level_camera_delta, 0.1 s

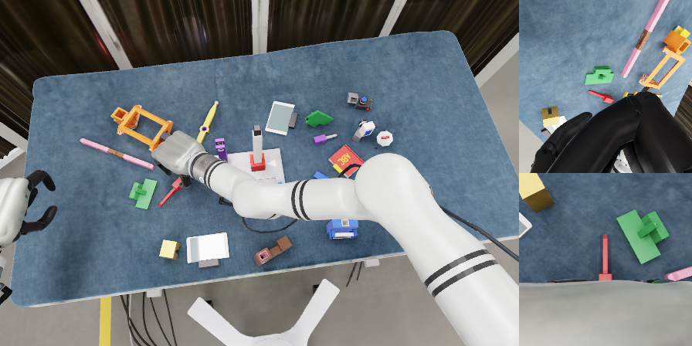R -191 714 261, -32 87 -39, -78 -1 63, 32, tips -18 95 111, -35 122 135, -30 86 77, -42 86 60, -61 81 54. L -376 581 172, 41 83 37, -4 -39 92, 28, tips 10 93 112, 33 118 141, 31 83 84, 45 84 67, 61 81 58. Camera 760, 0 93 36, 100 0 0

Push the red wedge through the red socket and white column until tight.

R500508500500500500498t500500500i500501500 L500500500500500500507t500500499i500500500
